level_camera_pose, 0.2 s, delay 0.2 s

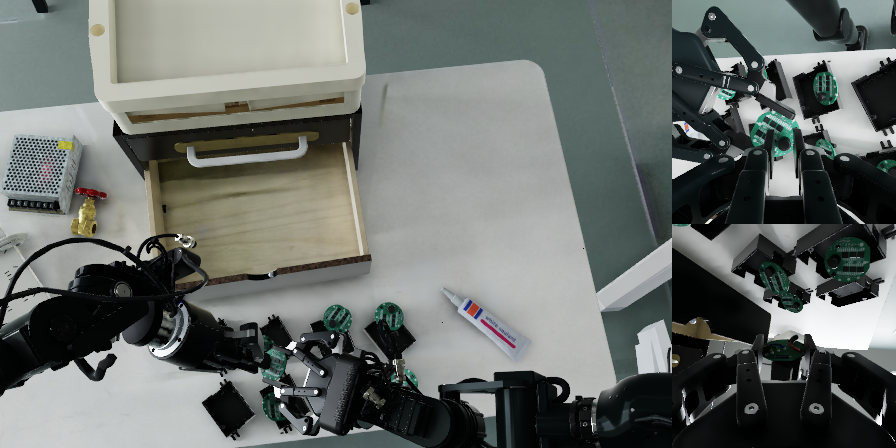R -82 940 110, -78 53 33, -30 14 -94, 43. L -108 922 112, 56 81 -15, -82 54 -19, 18. Camera 1048, 0 95 32, 100 0 0
R480735278422553533470514406043 L473730278556581485418554481018

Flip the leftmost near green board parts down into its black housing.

R479735277422553532464504407032 L465725280550585487414551501017
